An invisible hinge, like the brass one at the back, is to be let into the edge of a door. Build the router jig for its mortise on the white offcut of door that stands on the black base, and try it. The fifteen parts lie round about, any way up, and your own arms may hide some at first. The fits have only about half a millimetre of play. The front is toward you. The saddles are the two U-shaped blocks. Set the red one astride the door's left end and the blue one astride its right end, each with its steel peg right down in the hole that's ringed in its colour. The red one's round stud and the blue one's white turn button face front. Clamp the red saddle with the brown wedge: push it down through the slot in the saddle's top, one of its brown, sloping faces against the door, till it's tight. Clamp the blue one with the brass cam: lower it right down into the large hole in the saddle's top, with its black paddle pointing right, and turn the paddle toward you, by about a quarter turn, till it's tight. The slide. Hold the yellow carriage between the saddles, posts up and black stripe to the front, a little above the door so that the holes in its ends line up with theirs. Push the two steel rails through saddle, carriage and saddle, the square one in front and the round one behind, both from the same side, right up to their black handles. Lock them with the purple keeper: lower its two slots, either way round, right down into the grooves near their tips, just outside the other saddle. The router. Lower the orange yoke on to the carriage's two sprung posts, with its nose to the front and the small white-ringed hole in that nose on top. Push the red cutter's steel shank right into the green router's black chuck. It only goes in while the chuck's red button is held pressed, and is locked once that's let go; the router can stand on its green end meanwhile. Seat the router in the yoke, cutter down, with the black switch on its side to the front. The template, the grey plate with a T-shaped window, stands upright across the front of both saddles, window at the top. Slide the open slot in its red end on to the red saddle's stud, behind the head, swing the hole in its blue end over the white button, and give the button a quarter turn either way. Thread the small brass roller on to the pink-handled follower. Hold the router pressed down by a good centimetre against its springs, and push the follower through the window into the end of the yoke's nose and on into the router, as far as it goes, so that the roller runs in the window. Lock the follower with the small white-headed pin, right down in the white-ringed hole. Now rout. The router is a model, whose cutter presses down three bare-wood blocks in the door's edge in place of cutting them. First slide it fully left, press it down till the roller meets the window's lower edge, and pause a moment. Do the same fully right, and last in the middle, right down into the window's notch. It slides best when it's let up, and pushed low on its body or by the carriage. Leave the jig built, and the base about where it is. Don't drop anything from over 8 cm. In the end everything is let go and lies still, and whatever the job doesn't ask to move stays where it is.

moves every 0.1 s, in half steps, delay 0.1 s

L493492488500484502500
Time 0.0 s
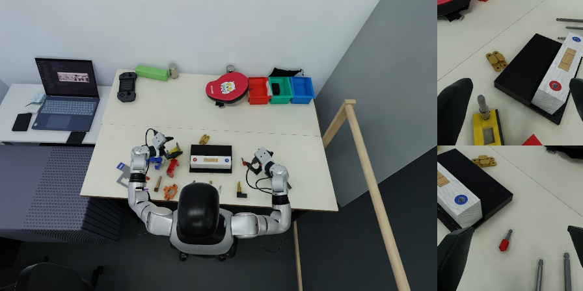C562 R546748371448552568573486567082e567736295 L462743380580536548553495415082e429736314

L485484475500468504500
L482480463500458504500
L480478461500454504500
L478502457498454506500
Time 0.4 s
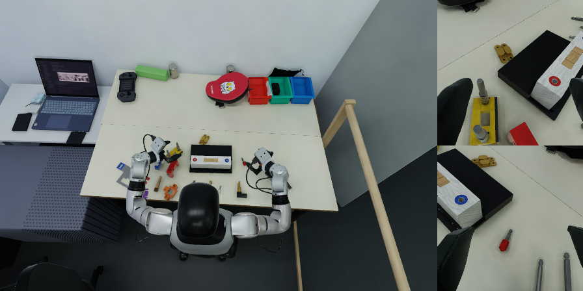C562 R546748371448552568573486567082e567736295 L460743376568540561568495427082e428740307

L476526453496454506500
L476544457496460508500
L478546465498468510500
L481544473498474510500
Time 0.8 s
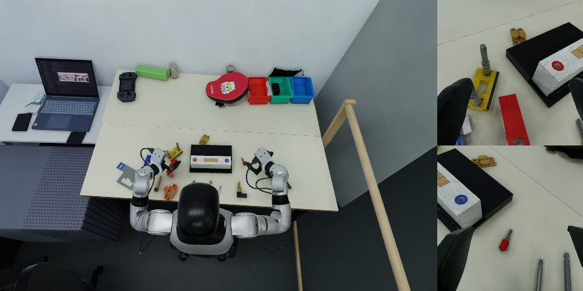C562 R546748371448552568573486567082e567736295 L457749368550544575584495446082e431747297

L485538479498478508500
L489530482498484506500
L493526484498488506500
L495522486498492506500
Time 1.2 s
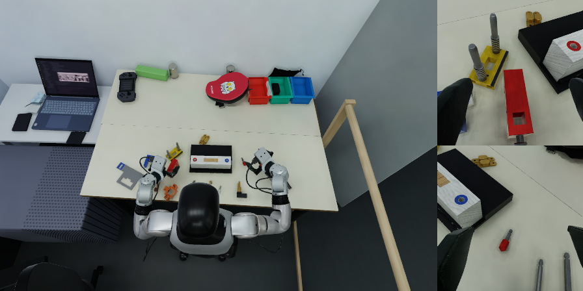C562 R546748371448552568573486567082e567736295 L454755364538547580590498457082e434750290

L497520488498494504500
L500518490498496504500
L500518490498494502500
L500518490498494504500
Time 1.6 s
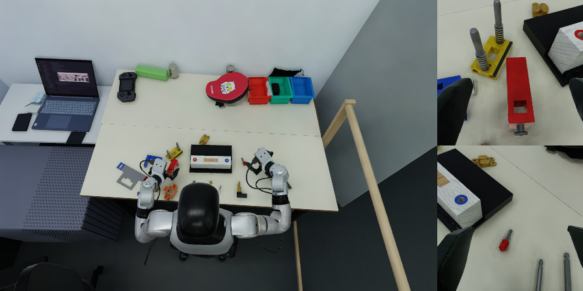C562 R546748371448552568573486567082e567736295 L453758363534548581592500461082e435751287

L500518490
L502512492
L502508494
L502506496
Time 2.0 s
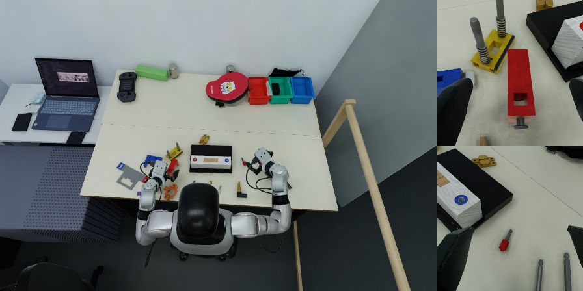C562 R546748371448552568573486567082e567736295 L453760362531549581593501464082e436752285

L502506496
L502506496
L502506496
L502504496
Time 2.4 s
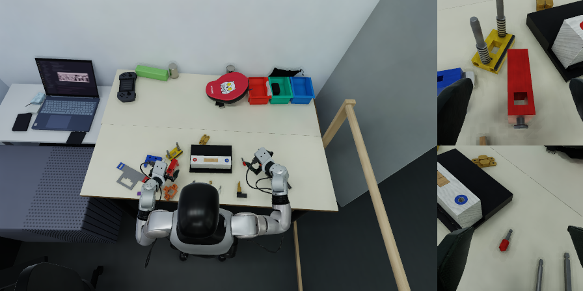C562 R546748371448552568573486567082e567736295 L453760361531549581593501464082e436752285

L502502498
hold
hold
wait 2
L504512510500498500460
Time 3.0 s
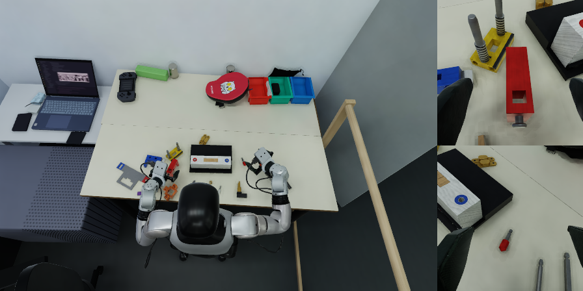C562 R546748371448552568573486567082e567736295 L453761361531549581593501463082e437752285

L507522520500498500460
L507526524500498500470
L505522520500500502489
L505518516
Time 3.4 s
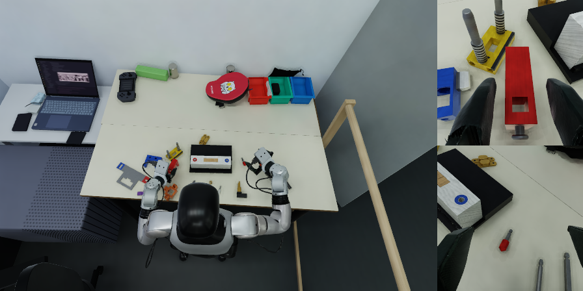C562 R546748371448552568573486567082e567736295 L454764364531550581593501464040e438753286

L503512512
L503510512
L503508512
L505510514
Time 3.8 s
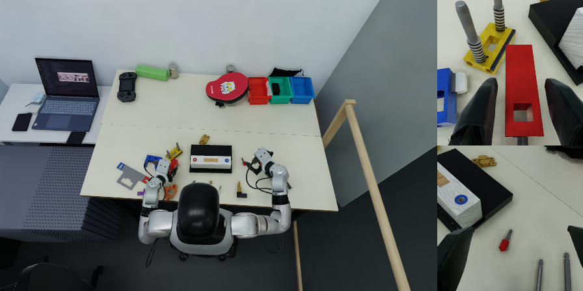C562 R546748371448552568573486567082e567736295 L455767366530550581593501464039e438753287

L505510514
L502508510
L500502506
hold
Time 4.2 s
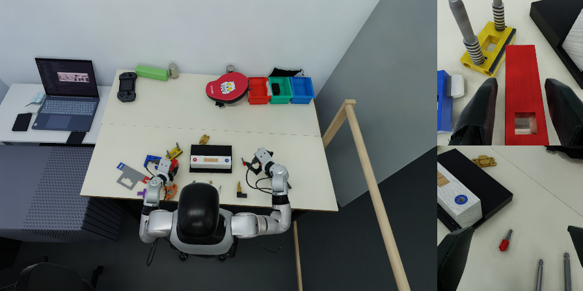C562 R546748371448552568573486567082e567736295 L455769367530550581593501464039e439753288

hold
hold
hold
L500498502502500500461
L500500502502500500461
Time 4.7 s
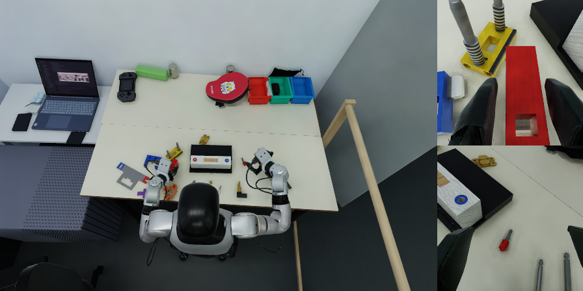C562 R546748371448552568573486567082e567736295 L455769367530550581593502464032e439753288

L500500500502500500476
L500500500500500500477
L500500500500500500477
L500502500500500500477
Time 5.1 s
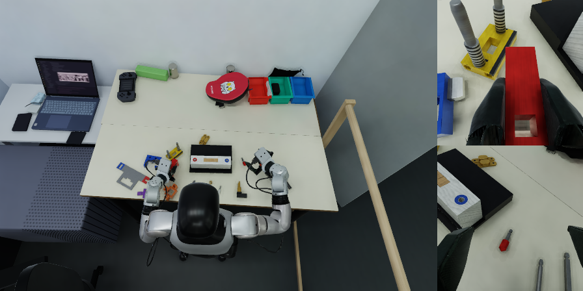C562 R546748371448552568573486567082e567736295 L455768368530549582593502464024e439753288

hold
hold
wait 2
R480504501498498504500 L500482498500498500490
R460508504494494508500 L502464498
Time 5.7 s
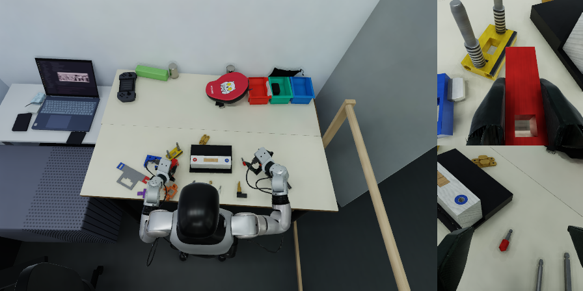C562 R546748371448552568573487567082e567736296 L455768368530549582593502464024e439753288

R436512505493490512500 L510440502500492498490
R422514503491488514500 L516424507504488498490
R430514499491490512500 L518436505502488498490
R428514499489490513500 L526444503500488500490
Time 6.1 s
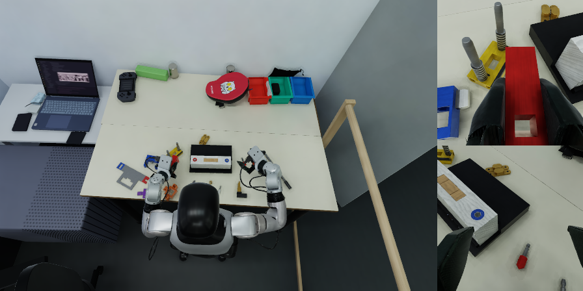C562 R536749372441550563571494571082e564738299 L457759369526549583595502469024e441753294

R422514499489488513500 L536442504498486500490
R418514498489486513500 L542440506498486500490
R430514495490488510500 L554452506496488500490
R438512495490488508500 L570456505494490498490e525474567
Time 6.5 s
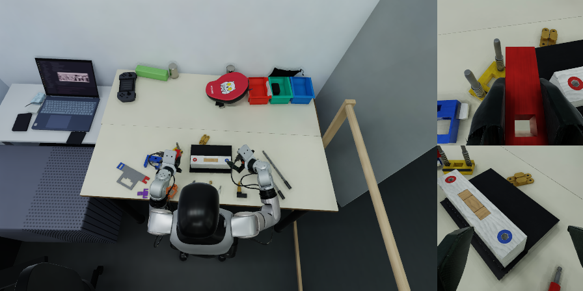C562 R523751373434549556566503575082e559741304 L462749371516548586598504480024e447753305

R448508496492490508500 L578456505494490494490
R468506497494494504500 L580474504496490494490
R484504497 L570500505496490496490e533496517
R492502498 L548510508498486502490e514498503
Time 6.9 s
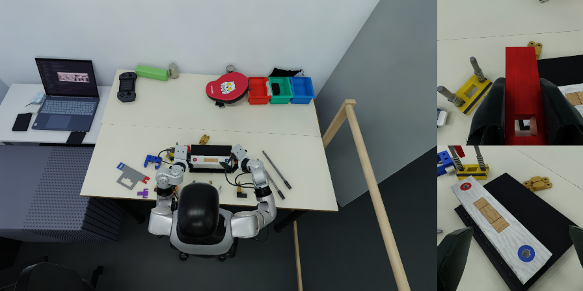C562 R516753373430549552563508577082e557742306 L474743372511549587599501486024e453750314

R492500498 L536506510502486502490
R492498498 L534502506502494498490
R492498498 L518506505502496500490
R494498498 L510510506502496500490
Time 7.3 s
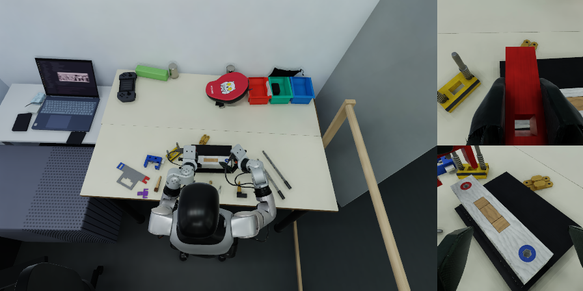C562 R515753373430549552563508578082e556742306 L479746374504550587600502494024e456750314

R496500498 L508512504502496500490
L508510504
L508510504502498500490
L508510504502498500490
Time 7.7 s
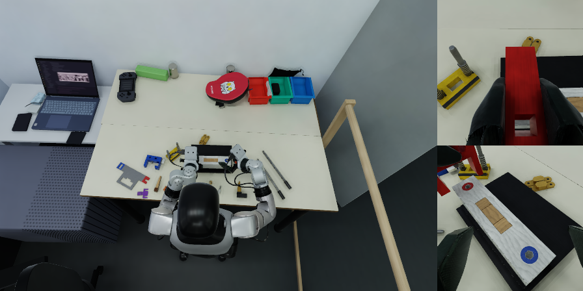C562 R515753372429549551562509578082e556742307 L480749374501550587600502497024e456751312

L506508504
L506502502
L506496502e510502498
L504494502e510500500
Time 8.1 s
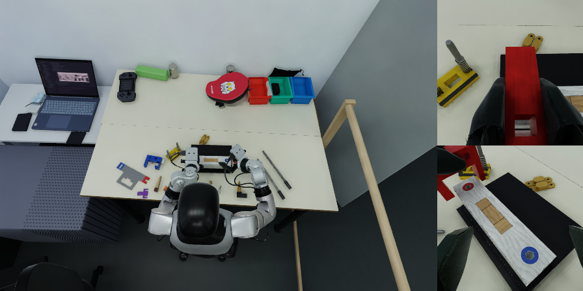C562 R515753372429549551562509578082e556742307 L480751374500550586600502499024e455752311

L502494502
L500492504
L502492502
L502492502
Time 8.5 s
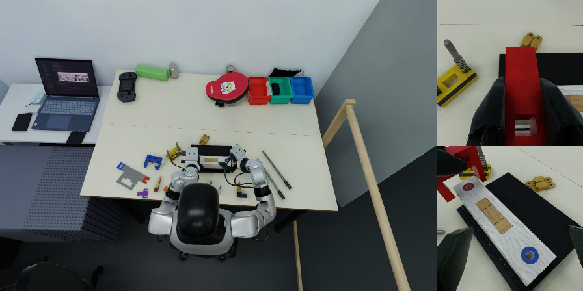C562 R515753372429549551562509578082e556742307 L481751374500550586600502498024e456752311

L502494502
L502496502
hold
hold
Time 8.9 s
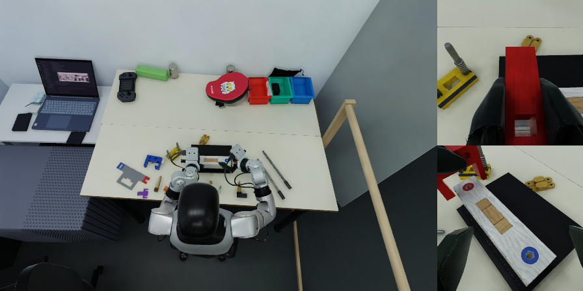C562 R515753372429549551562509578082e556742307 L481751374501549587600502498024e457752311

hold
L500500498500498500490
L502500496
hold
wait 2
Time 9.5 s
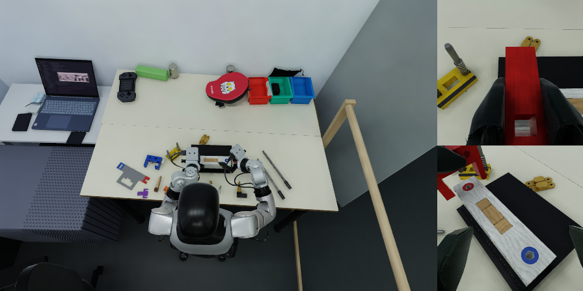C562 R515753372429549551562509578082e556742307 L481750374500549587600502499024e457752311

hold
hold
hold
hold
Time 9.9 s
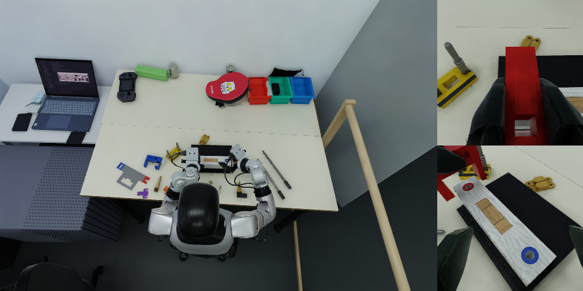C562 R515753372429549551562509578082e556742307 L481750374500549587600502499024e457752311

hold
L498502500498500498490
L498504500
L498510500
L498514502
L500512502
L498514502
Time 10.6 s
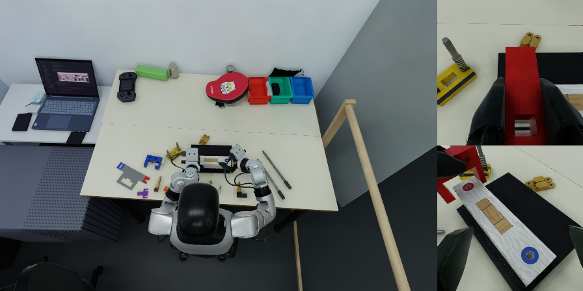C562 R515753372429549551562509578082e556742307 L481752374501550587600501499024e457752310

L500516502
L500516502
L498518500
L498518500
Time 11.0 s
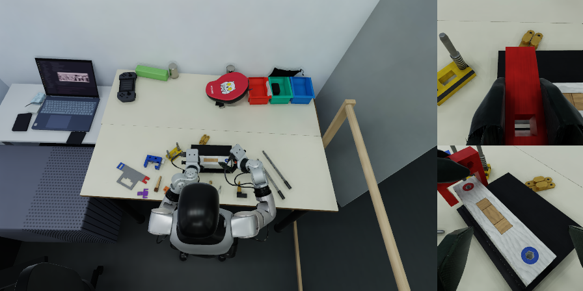C562 R515753372429549551562509578082e556742307 L481754374500550587600501499024e455753309

L498516500
L498518500
L500518500
L500516500
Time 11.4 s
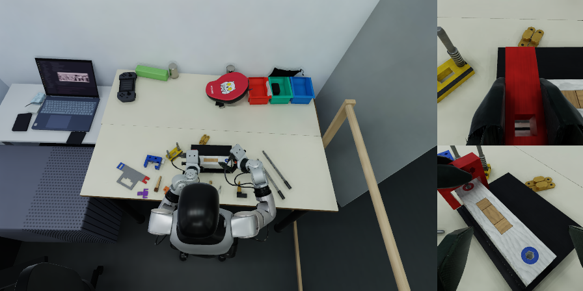C562 R515753372429549551562509578082e556742307 L481757374500550587600501499024e454753307

L498518500
L498520500
L498518500
L498514500
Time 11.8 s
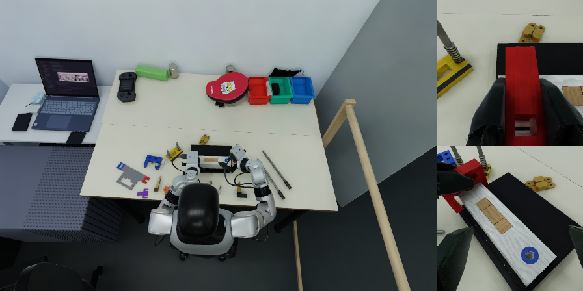C562 R515753372429549551562509578082e556742307 L481759374500550587600501499024e453754306

L500512498498500502490
L500510498
L498508498
L498506498
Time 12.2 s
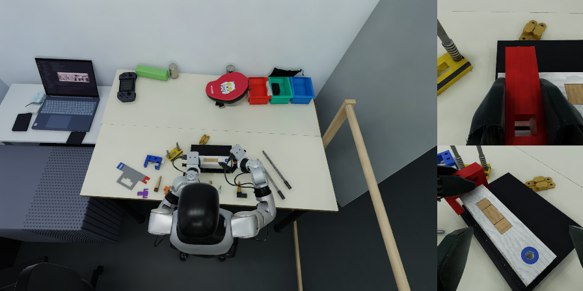C562 R515753372429549551562509578082e556742307 L481760374500550587600502499024e452754306

L498506498
L498506498
L498506498
L500506498
L500506498
L500506498
L500506498
L500500500500500500490
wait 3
L500500500500500500514
L500500500500500500509
L500500500500500500507
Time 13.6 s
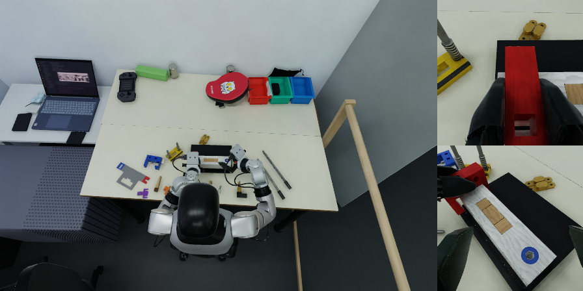C562 R515753372429549551562509578082e556742307 L481761374500550587600502499028e452754306

L500496502
L500496502
L500496502
L500496502
L500496502
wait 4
L499484486500500500540
L499468470500500500540
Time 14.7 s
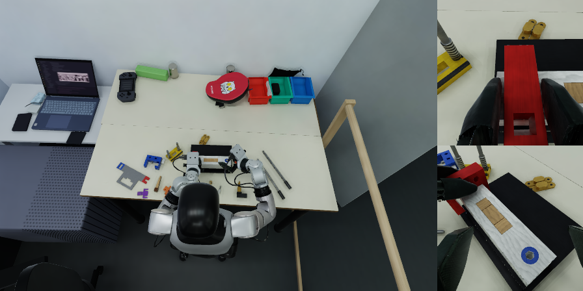C562 R515753372429549551562509578082e556742307 L481760374500550587600502499039e453754306

L484458463490500492535
L470458463481500487517
L447466476483502487507
L431474487490504490500
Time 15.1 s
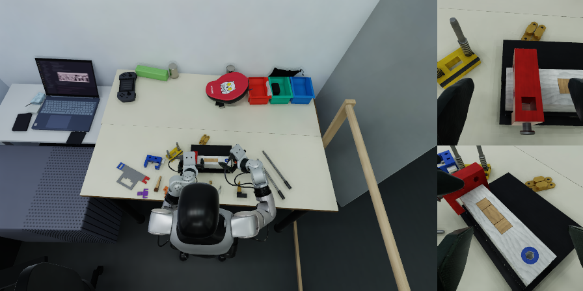C562 R515753372429549551562509578082e556742307 L478753369501554584600497501080e456754306

L420478494494502492500
L452484494496504492500e416480506
L454494496496504492500e419480490
L448502498498504492500
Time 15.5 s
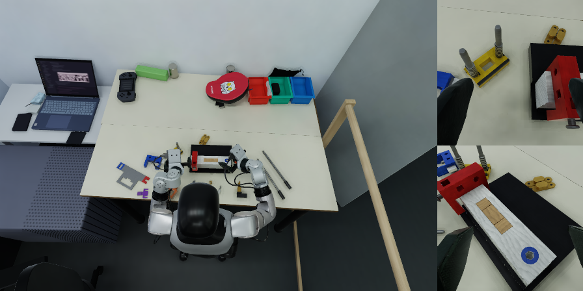C562 R515753372429549551562509578082e556742307 L464749368501556583600495502081e446751308

L428504499500502494500
L446502500e447482472
L440508503502500498500e448482466
L432516505502500500500
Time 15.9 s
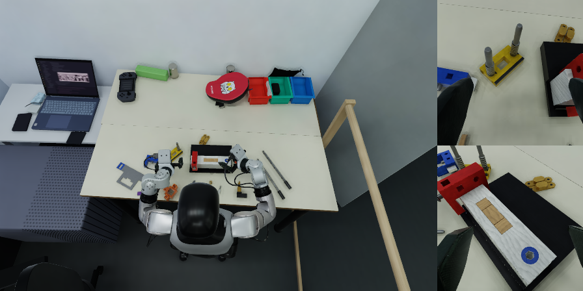C562 R515753372429549551562509578082e556742307 L455749367505557582600492499081e436749304

L418520506504502500500
L434512505
L432520503504500504500
L432528503506504504500e462476448
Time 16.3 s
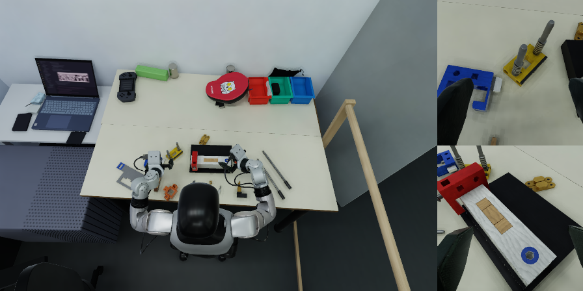C562 R515753372429549551562509578082e556742307 L445753368508556583600491496081e430746296

L412534506508504508500
L440518509508504506500
L446522508508506506500
L446528504506506506500
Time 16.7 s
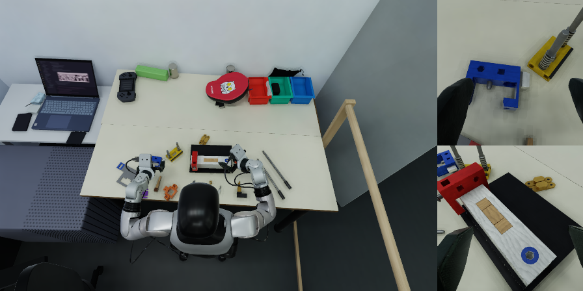C562 R515753372429549551562509578082e556742307 L434759368510554584600493493081e424742288

L436534501506506510500
L446528502506506508500
L458516502504504506500
L466514500504504506500
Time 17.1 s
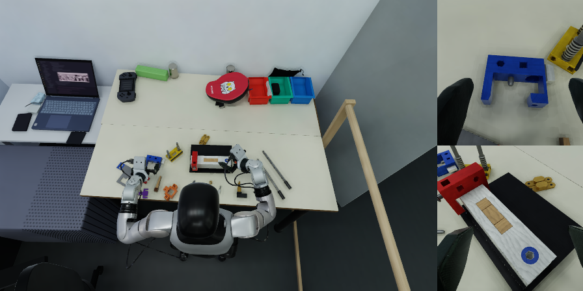C562 R515753372429549551562509578082e556742307 L427764369513551585599496488081e423740285

L468514497502504506500
L468514497502504508500
L470510497502502506500
L472508497502502506500
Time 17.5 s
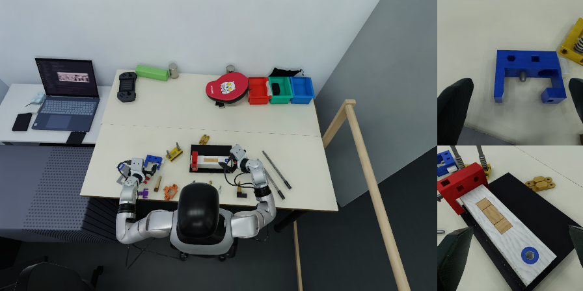C562 R515753372429549551562509578082e556742307 L424767369515550585599499484081e422740285

L472508497
L474508497502502506500
L474504499
L478500499
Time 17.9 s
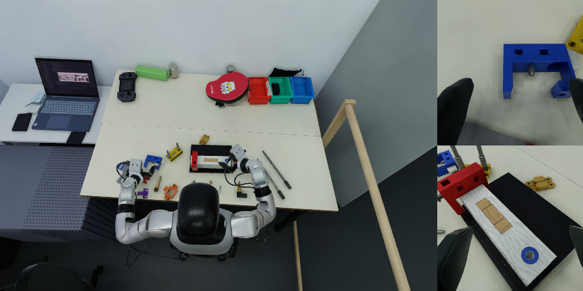C562 R515753372429549551562509578082e556742307 L422770368516549585598500481081e422740285

L482496499
L486494499
L486494499
L486494499
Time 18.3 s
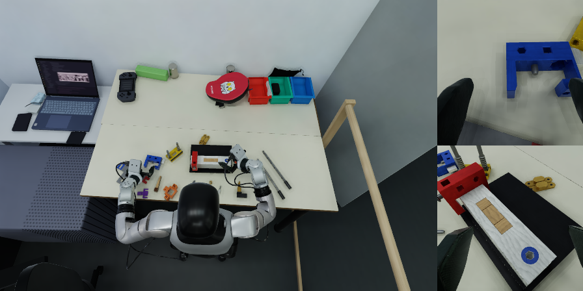C562 R515753372429549551562509578082e556742307 L421770368517549586598501481081e422740285

L486494499
L488496499
L490496500
L494498500
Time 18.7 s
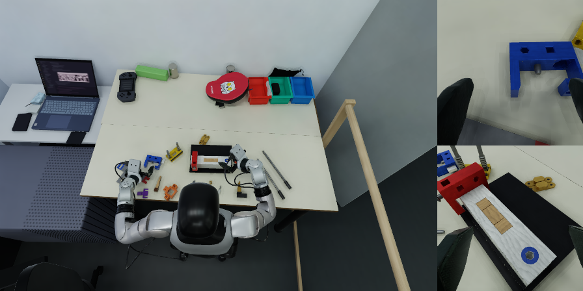C562 R515753372429549551562509578082e556742307 L420770368516549586598502481081e422740285

hold
hold
hold
hold
L502512510500500500460
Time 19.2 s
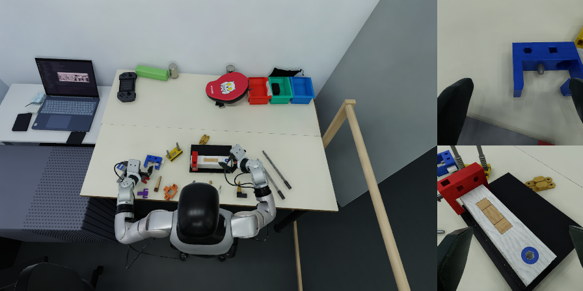C562 R515753372429549551562509578082e556742307 L419770368515549586598502482081e422740285

L505522520500500500460
L507530522500502500460
L507532516498502500475
L507528512498502500487
